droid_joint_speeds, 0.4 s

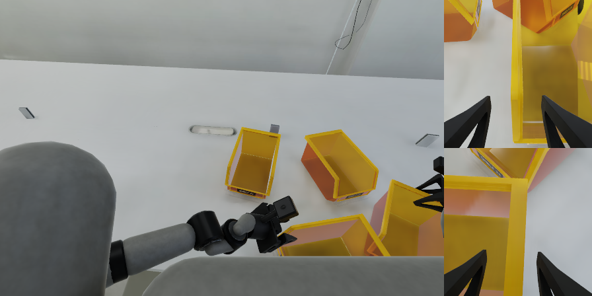R joints 12 69 15 -73 20 -12 -77, 408 -516 113, 33 53 -78, 83 -55 -2, 50. L joints -8 43 -64 -119 6 16 -16, 309 -114 113, 14 -85 -50, -99 -16 0, 48. Torso joints 708. Base. Camera 65 59 671, 70 0 -72, 0 -100 0

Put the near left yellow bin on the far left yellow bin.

[0.00, 0.00, 0.00, 0.00, 0.00, -0.01, 0.04, 0.44, 0.00, 0.00, 0.01, 0.01, -0.01, 0.00, -0.01, 0.44, 0.000, 0.000, 0.000, 0.000]
